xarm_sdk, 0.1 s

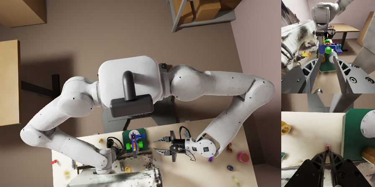R 276 -152 1, 0 10 -99, 3 99 10, 8. L 262 74 166, -7 -89 -44, -100 8 -1, 36. Camera 113 18 1047, -16 2 -99, 14 99 0
right.set_servo_cartesian([275.6, -152.5, 1.0, 174.1, -0.3, 178.6])
right.set_gripper_position(83)
left.set_servo_cartesian([261.7, 73.6, 166.5, -178.9, -63.8, -95.7])
left.set_gripper_position(374)

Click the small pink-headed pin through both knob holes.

right.set_servo_cartesian([274.9, -151.6, 17.1, 173.7, -0.4, 178.1])
right.set_gripper_position(0)
left.set_servo_cartesian([260.0, 67.8, 179.9, -158.6, -60.1, -119.0])
left.set_gripper_position(335)
